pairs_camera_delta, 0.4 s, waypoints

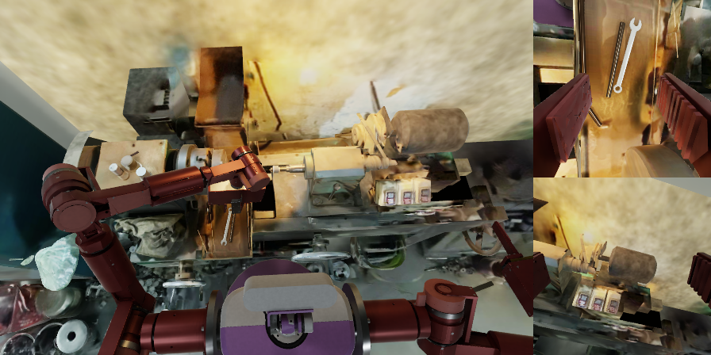R 515 93 586, -7 -74 66, 96 -23 -17, 92. L -111 99 964, -17 52 84, -97 4 -23, 43. Camera 1105, -1 -38 -92

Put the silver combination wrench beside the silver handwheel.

R: position x=+0 y=+0 z=+0 | L: position x=-21 y=+18 z=+47 rotation rx=-0.3 ry=+0.0 rz=+0.0 grip=-3
